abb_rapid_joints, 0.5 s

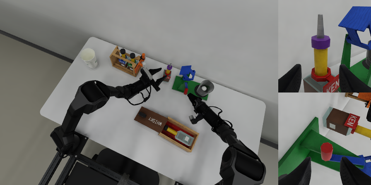R joints -3 125 -61 -72 -55 -78, 460 -163 81, 56 75 -36, -4 46 88, 35. L joints -26 133 -68 10 -61 -3, 509 28 119, 83 -56 -2, -56 -83 -1, 44. Camera 109 -19 869, 31 14 -94, 42 -91 0
T_ROB_R: MoveAbsJ [-3.2,125.4,-61.1,-71.6,-54.6,-77.6], vmax, fine, tool0;
T_ROB_R: g_MoveTo 35.2;
T_ROB_L: MoveAbsJ [-25.7,133.4,-68.3,10.0,-60.9,-2.9], vmax, fine, tool0;
T_ROB_L: g_MoveTo 43.7;

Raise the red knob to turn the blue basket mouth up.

T_ROB_R: g_MoveTo 35.7;
T_ROB_L: MoveAbsJ [-25.2,136.8,-70.0,11.2,-65.2,-3.6], vmax, fine, tool0;
